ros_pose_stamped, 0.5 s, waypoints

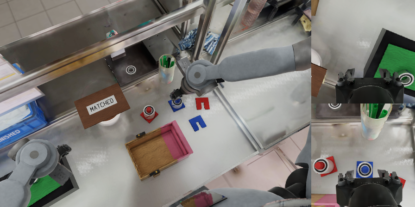R 473 -188 105, 26 2 -97, 7 -100 0, 63. L 410 344 142, 24 8 -97, -47 88 -4, 64. Camera 129 85 988, 37 -17 -91, -42 -91 0
right_pose: {position: {x: 0.4732, y: -0.1884, z: 0.1049}, orientation: {x: -0.991, y: -0.037, z: -0.129, w: 0.004}}
right_gripper: {position: 0.0633}
left_pose: {position: {x: 0.4101, y: 0.3441, z: 0.1419}, orientation: {x: -0.241, y: 0.962, z: 0.012, w: 0.127}}
left_gripper: {position: 0.0643}

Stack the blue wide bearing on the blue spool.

right_pose: {position: {x: 0.4733, y: -0.1884, z: 0.1049}, orientation: {x: -0.991, y: -0.037, z: -0.129, w: 0.004}}
right_gripper: {position: 0.0638}
left_pose: {position: {x: 0.3927, y: 0.4654, z: 0.1550}, orientation: {x: -0.381, y: 0.916, z: 0.053, w: 0.118}}
left_gripper: {position: 0.0644}
